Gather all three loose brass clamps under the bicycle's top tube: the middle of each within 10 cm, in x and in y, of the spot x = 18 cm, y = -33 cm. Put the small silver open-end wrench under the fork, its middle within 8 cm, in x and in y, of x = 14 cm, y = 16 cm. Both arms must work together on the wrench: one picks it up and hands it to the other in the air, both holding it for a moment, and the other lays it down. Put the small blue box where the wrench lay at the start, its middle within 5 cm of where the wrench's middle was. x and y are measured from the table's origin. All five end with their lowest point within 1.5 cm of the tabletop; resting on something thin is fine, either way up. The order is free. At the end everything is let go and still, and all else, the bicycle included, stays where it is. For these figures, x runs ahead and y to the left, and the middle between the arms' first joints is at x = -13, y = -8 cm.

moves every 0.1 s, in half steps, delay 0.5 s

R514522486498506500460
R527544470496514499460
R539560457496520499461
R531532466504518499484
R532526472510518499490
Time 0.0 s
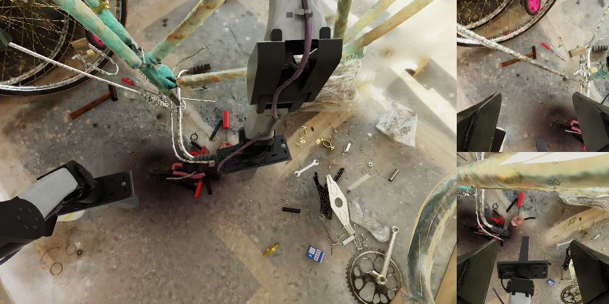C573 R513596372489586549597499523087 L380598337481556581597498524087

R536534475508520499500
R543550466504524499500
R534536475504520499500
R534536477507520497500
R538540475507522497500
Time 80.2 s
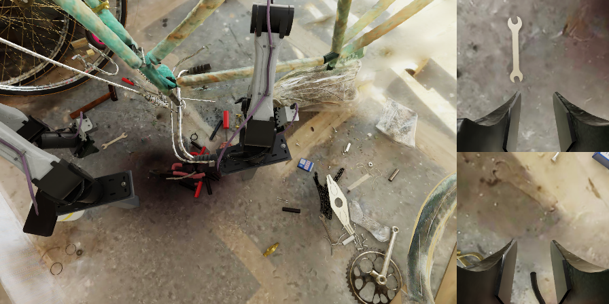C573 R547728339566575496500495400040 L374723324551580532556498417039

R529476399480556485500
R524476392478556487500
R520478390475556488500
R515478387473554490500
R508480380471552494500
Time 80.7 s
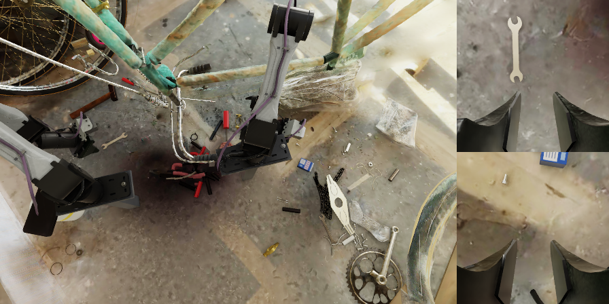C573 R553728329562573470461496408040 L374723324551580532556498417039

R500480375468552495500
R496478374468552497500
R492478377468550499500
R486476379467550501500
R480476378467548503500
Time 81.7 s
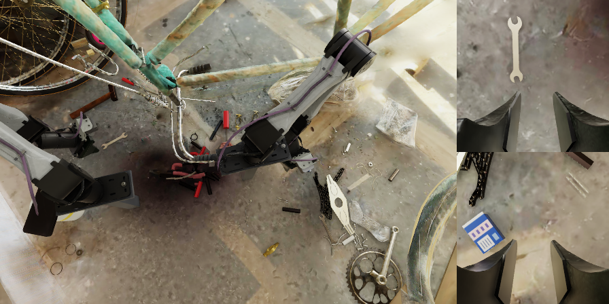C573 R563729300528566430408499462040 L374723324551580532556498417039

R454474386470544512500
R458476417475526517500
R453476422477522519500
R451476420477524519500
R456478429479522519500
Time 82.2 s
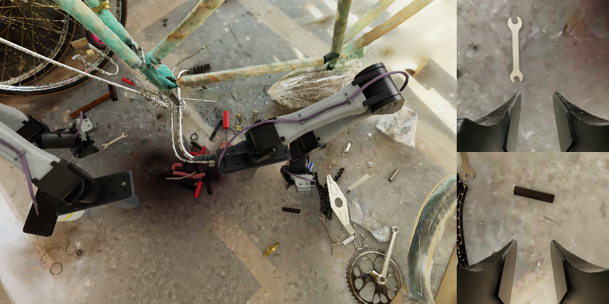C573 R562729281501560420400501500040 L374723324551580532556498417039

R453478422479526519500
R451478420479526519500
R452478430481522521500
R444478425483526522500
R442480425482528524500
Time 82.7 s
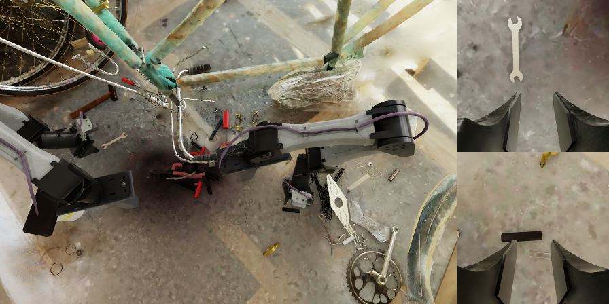C573 R558728265479555419404502527040 L374723324551580532556498417039

R445480433484524524500
R438480428486528526500
R435480436490524529500
R434480442491524531500
R438482465495516532500
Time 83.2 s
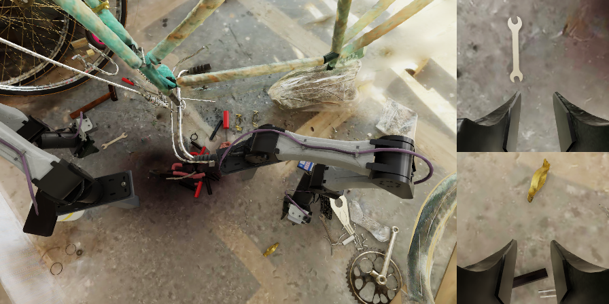C573 R554727251462550422411505546040 L374723324551580532556498417039

R442490479497512532500
R443496490501508533500
R441500491501510533500
R443496490502510531500
R446494494502508531500
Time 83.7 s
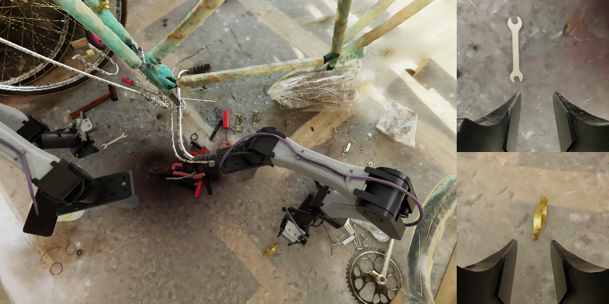C573 R550727236446545428424511564040 L374723324551580532556498417039

R449492501504506531500
R449494503504506531500
R451494503504506529500
R449492503504506529500
R452490507504504529500
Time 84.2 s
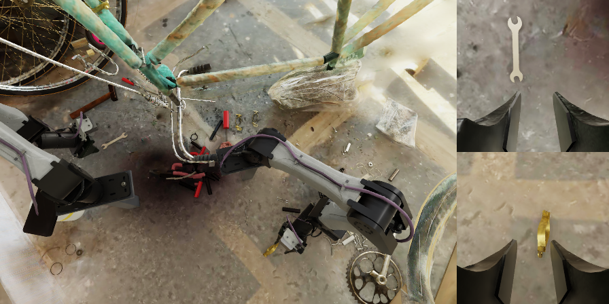C573 R547729231441542431428510568040 L374723324551580532556498417039

R456488512504502527500
R457486516504500527500
R459486516504500527500
R459486516504500527500
R459486516504500527500
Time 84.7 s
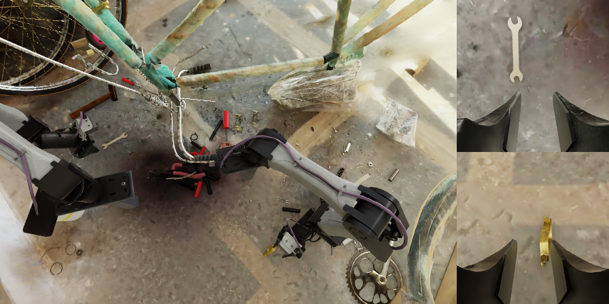C573 R546731228437541433430510571040 L374723324551580532556498417039

R463486515505500523500
R472488510504500517500
R481492507504500511500
R489496506503500507500
R495498505
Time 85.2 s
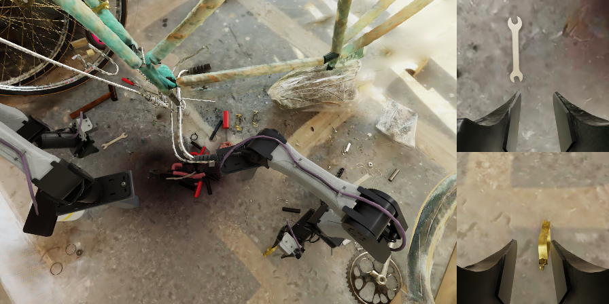C573 R544731229436538434430506571040 L374723324551580532556498417039

R499500504
hold
hold
hold
hold
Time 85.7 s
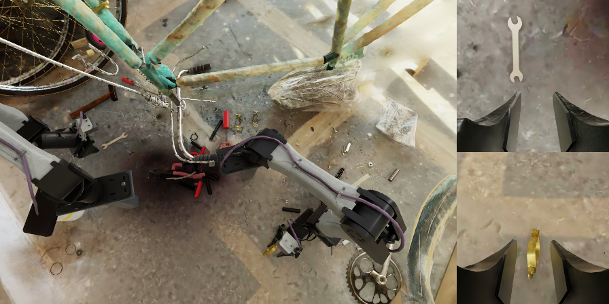C573 R541729229433534434430501571040 L374723324551580532556498417039

hold
R504520499
R505534497
R502544498
R505540495
R509530491499502496500
R512524490
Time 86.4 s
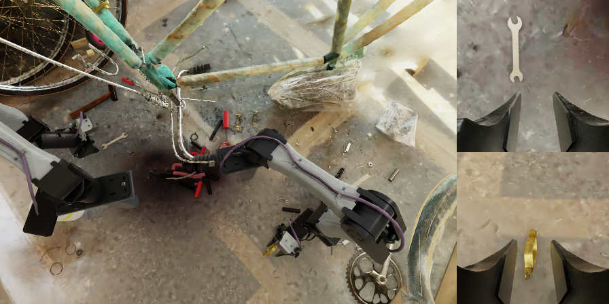C573 R540729230433534434430500571040 L374723324551580532556498417039

R511516492
R505516497
R500520500
R500522500
R500524500
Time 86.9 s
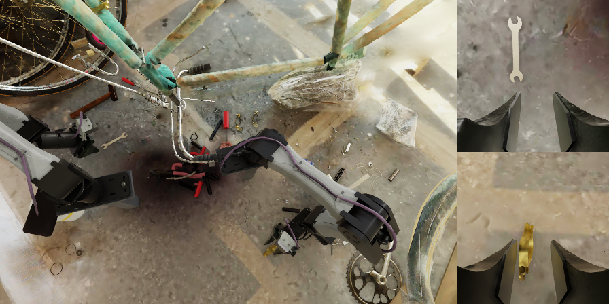C573 R540736230432534435430498571040 L374723324551580532556498417039

R502516498
R502510498
R505506497
R505506497
R505506497
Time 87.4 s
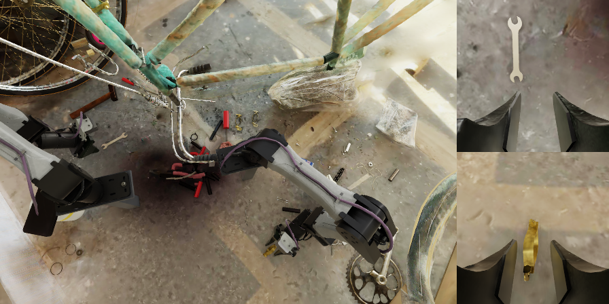C573 R540739230432534435430498571040 L374723324551580532556498417039

R502506498
R502504500
R500504500
hold
hold
hold
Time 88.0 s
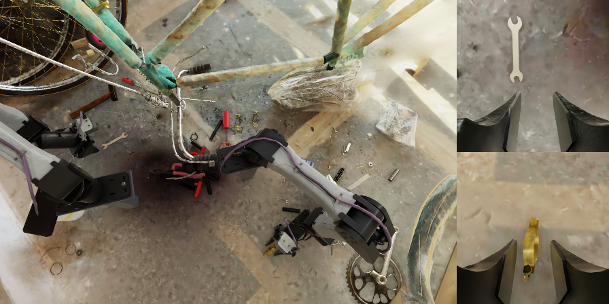C573 R541740229432534435430498571040 L374723324551580532556498417039

hold
R502502500500500498460
R502502498498500500460
R502500498498500500480
R502500498498500500483
R502500500500500500483
R502500500500500500483
R503474505500498500490
R506446511502494500490
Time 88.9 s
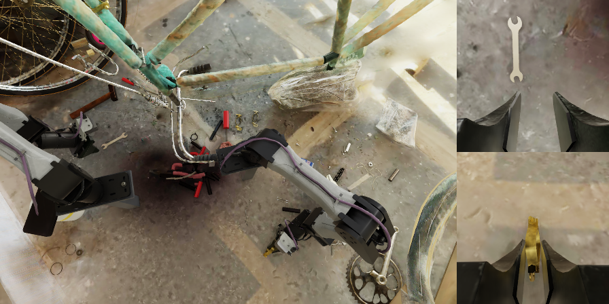C573 R540740229432534435430499572018 L374723324551580532556498417039

R520434531502482498490
R538424544503472494490
R557436537499466490490
R565448540502464488490
R562456548504462488490
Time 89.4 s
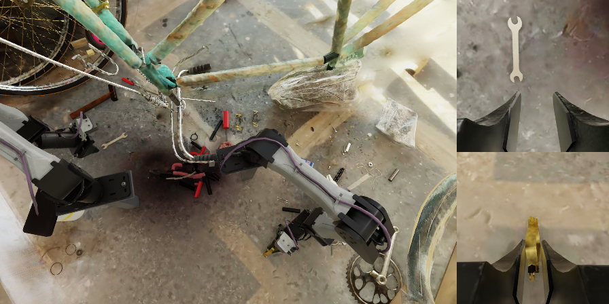C573 R539740231432534435431498572018 L374723324551580532556498417039

R554462542503466490490
R553466550503464490490
R554470557505462491490
R547470549503466490490
R548474556506466489490
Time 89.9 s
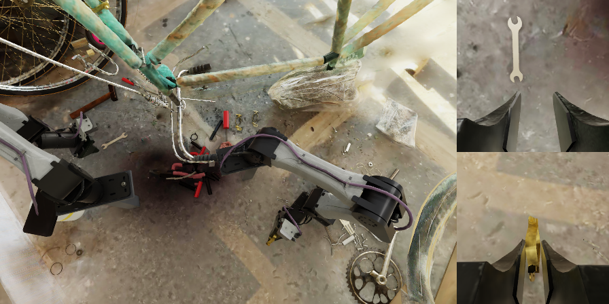C573 R543730243445538425418494557018 L374723324551580532556498417039

R550476562506466489490
R543478553506472489490
R539478562505468491490
R528478569509466495490
R516478557506472499490
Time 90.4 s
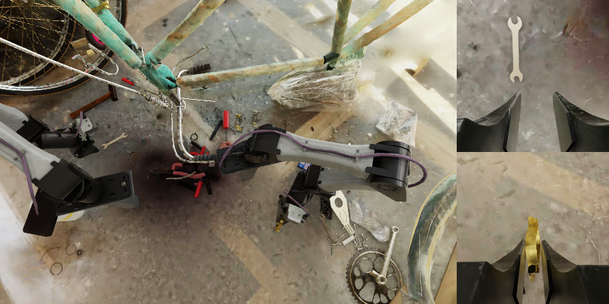C573 R549727255466541416406491534018 L374723324551580532556498417039

R515480565508468501490
R516482569508466503490
R508480556508474503490
R507480562507468505490
R505480565507466507490
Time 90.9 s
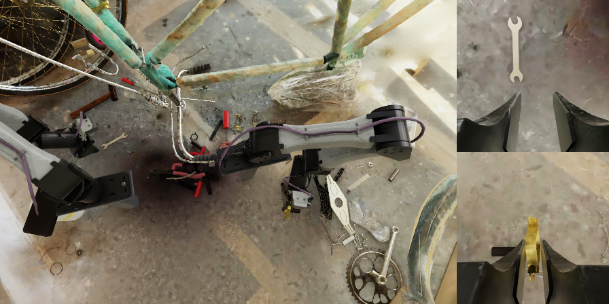C573 R557726268490546412400494508018 L374723324551580532556498417039

R503480577507456509490
R504480583509452509490
R499480579509454509490
R495478574507454509490
R493480572506454511490
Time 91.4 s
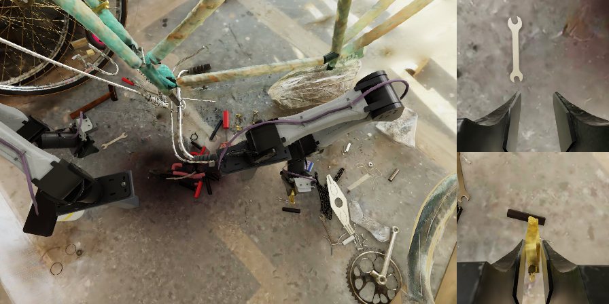C573 R560726280510550414401495485018 L374723324551580532556498417039

R493480572506452511490
R494480570506452511490
R494480570507448509490
R495480572509446509490
R497480574509446509490
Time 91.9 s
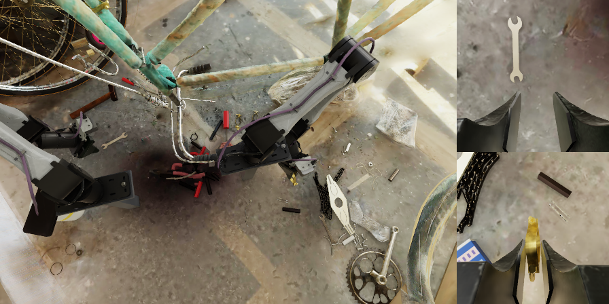C573 R562726297537555425413493452018 L374723324551580532556498417039

R497482578509446509490
R498482581511444508490
R495480578509442509490
R491478575509442509490
R492478580509442507490
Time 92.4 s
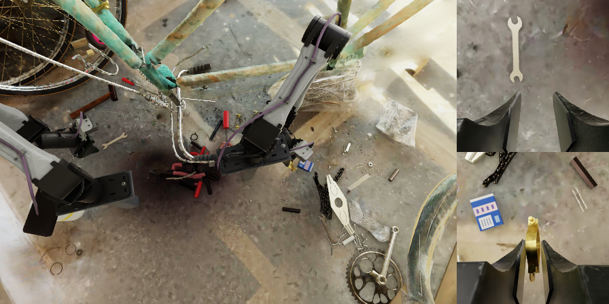C573 R560724309555560442433490426018 L374723324551580532556498417039

R492478584511440508490
R490478581511440508490
R490476583511440508490
R489474585511438508490
R487472589513438506490
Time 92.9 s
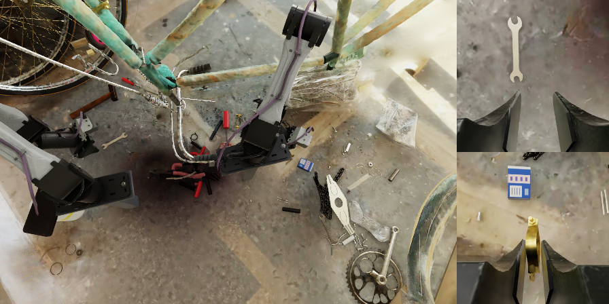C573 R557723321567565465462489408018 L374723324551580532556498417039

R487472589513436506490
R485470589513436506490
R485468591513434506490
R483468588513434506490
R481466590516432504490
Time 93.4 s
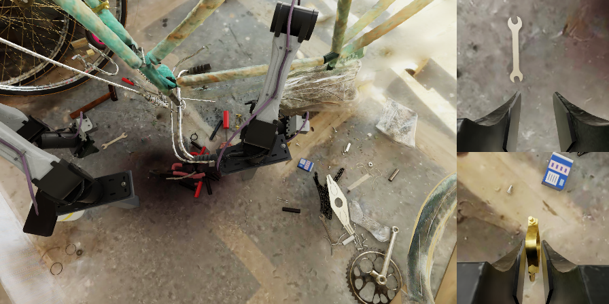C573 R554721330571570489495489401018 L374723324551580532556498417039

R479464588516432504490
R477464586516432504490
R478464584516432504490
R478462582516432502490
R478460580518430503490
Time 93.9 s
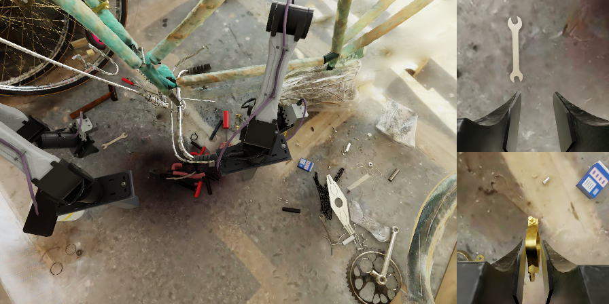C573 R551720339565575513530490405018 L374723324551580532556498417039

R480458578518430501490
R480456580520430501490
R480456582522430499490
R480454582524430500490
R482454582527430498490
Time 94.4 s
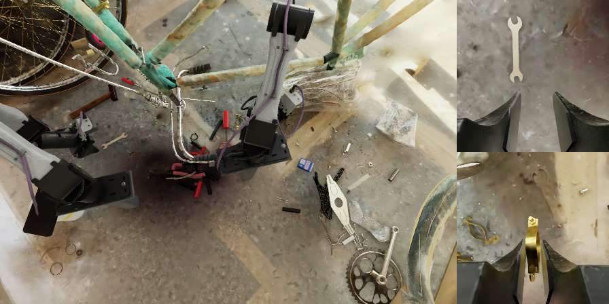C573 R546719347551579534562494422018 L374723324551580532556498417039

R482452582529428498490
R483452584531428496490
R483454584531426496490
R480458578531426496490
R478464568529426498490
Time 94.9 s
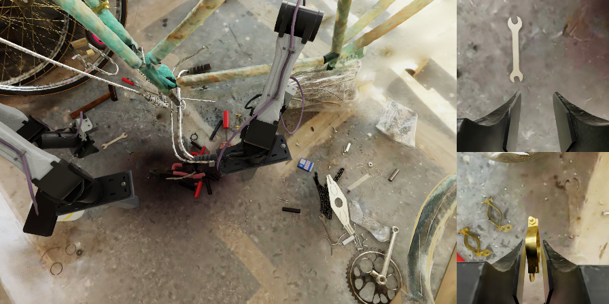C573 R542718353531582548585500447018 L374723324551580532556498417039

R475468557529428498490
R474468553531428498490
R472470551533428499490
R473472549535428499490
R472476542536428499490
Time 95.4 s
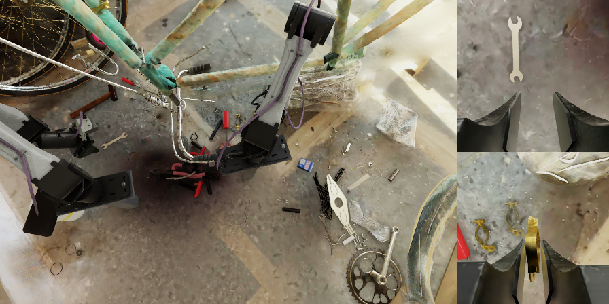C573 R540717360509578562598506479018 L374723324551580532556498417039

R466480535538428502490
R459490528540430504490
R451502519539432508490
R441516516541434510490
R439522519545436513490
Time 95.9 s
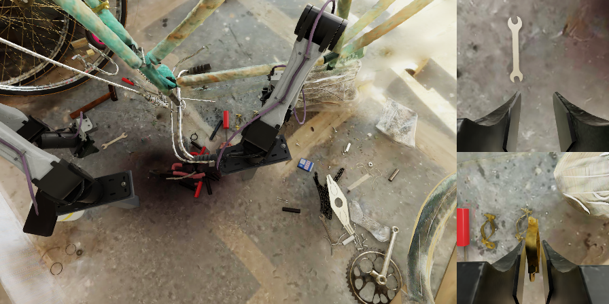C573 R538717365484572568599509514018 L374723324551580532556498417039

R434530525549444513490
R431534526550452515490
R439522527546460515490
R448510537543468510490
R460496549544474504490
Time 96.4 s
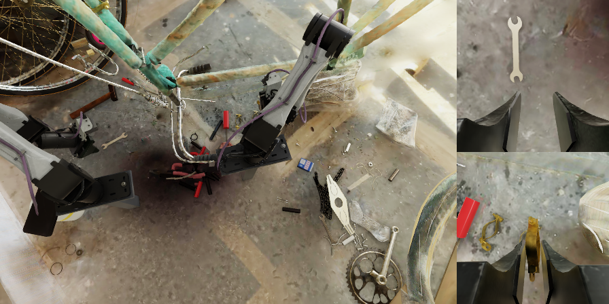C573 R532724368458560568588509547018 L374723324551580532556498417039

R466494550538480502490
R470492540532484505490
R476486537528488504490
R483490534524490502490
R490488527520492499490
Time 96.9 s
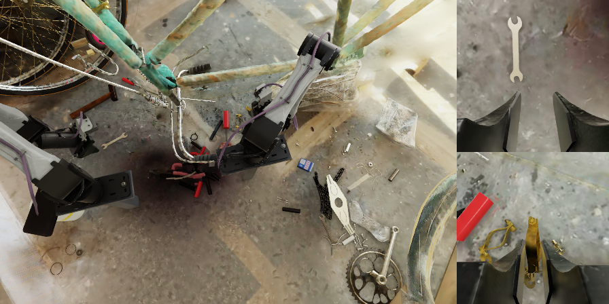C573 R523737370441546566578508563018 L374723324551580532556498417039

R492490525518494499490
R493494523515494496490
R490498525513496496490
R489502523511496496490
R491504519509496495490
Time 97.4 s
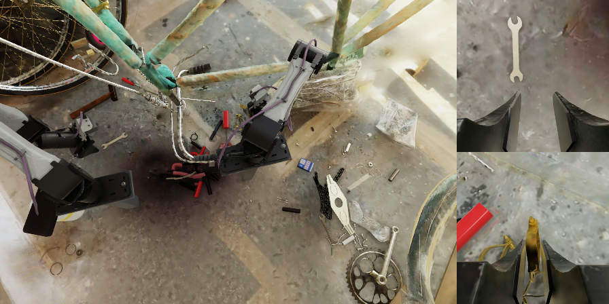C573 R519739374436538567574506567018 L374723324551580532556498417039

R496502514507498495490
R498498512507498495490
R499496510507498495490
R499496510509498495490
R499494510509498495490
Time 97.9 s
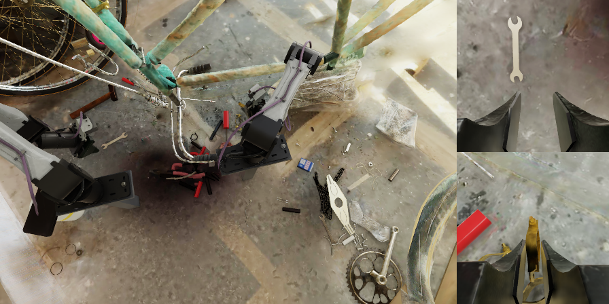C573 R517740376435535567573505568018 L374723324551580532556498417039

R499494510509498495490
R499494510507498495490
R499494510507498495490
R499494510507498495490
R499494508507498497490
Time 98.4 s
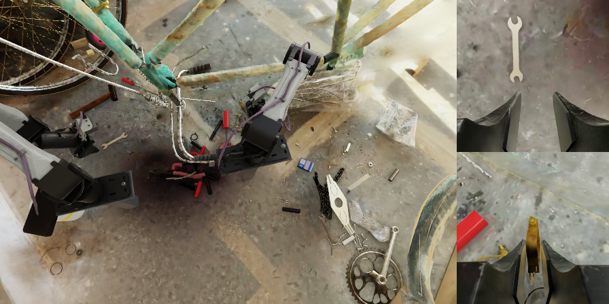C573 R517740376435535567573505568018 L374723324551580532556498417039

R501494506507498497490
R501494504
R501494504
R499494504
R500494502
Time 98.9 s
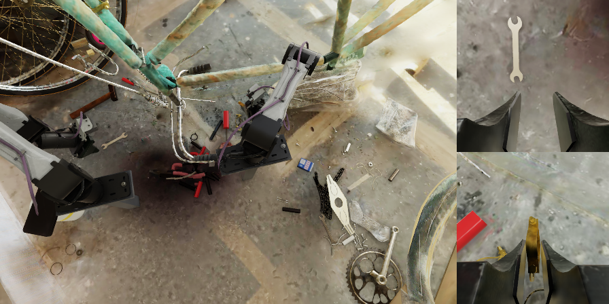C573 R517741377435536568573502568018 L374723324551580532556498417039

R500494502
R498496500
R498496500
R498496500
R498496500
